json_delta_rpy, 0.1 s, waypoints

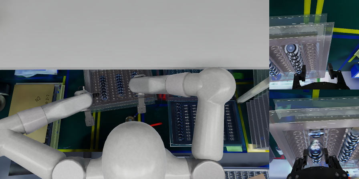R 445 -8 111, 30 4 -95, -15 99 0, 38. L 395 255 125, 40 5 -91, -13 99 0, 52. Camera 36 4 1222, 33 0 -94, -1 -100 -1

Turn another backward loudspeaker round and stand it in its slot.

{"right": {"position": {"x": -0.1, "y": 2.7, "z": 1.3}, "rotation": {"roll": -0.1, "pitch": -0.3, "yaw": 0.6}, "grip": 0.34}, "left": {"position": {"x": 0.3, "y": 0.2, "z": 0.2}, "grip": 0.74}}
